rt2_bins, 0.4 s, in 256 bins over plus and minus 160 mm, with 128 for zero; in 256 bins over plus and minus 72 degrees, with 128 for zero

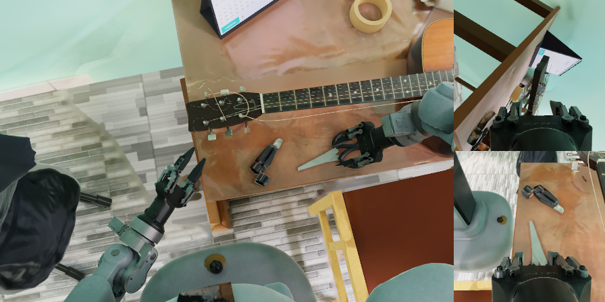R 305 -336 42, 0 56 -83, 100 -1 -1, 42. L 364 -19 78, 70 -71 -5, 41 34 85, 50. Camera 133 -38 1245, 19 -4 -98, -21 -98 0

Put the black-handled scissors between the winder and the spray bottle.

0 129 119 172 128 128 128 147 128 128 128 128 128 128 127
